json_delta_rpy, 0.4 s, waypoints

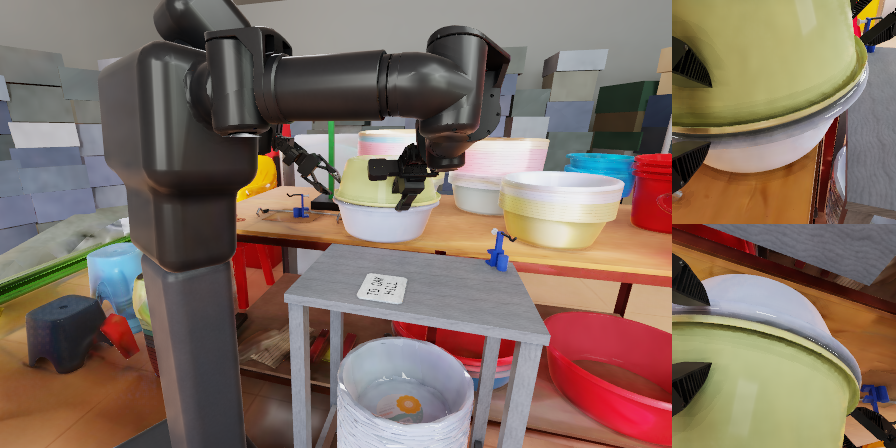R 540 -152 157, 47 61 -64, 39 51 77, 47. L 551 125 158, 44 -63 -64, -37 52 -77, 46. Camera -275 -706 360, 68 68 -28, 71 -71 0

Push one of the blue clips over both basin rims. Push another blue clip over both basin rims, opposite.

{"right": {"position": {"x": -17.4, "y": -30.8, "z": 17.7}, "rotation": {"roll": -0.1, "pitch": 0.3, "yaw": -0.9}}, "left": {"position": {"x": -18.9, "y": 29.8, "z": 17.3}, "rotation": {"roll": 0.3, "pitch": 0.1, "yaw": 0.2}, "grip": 0.51}}
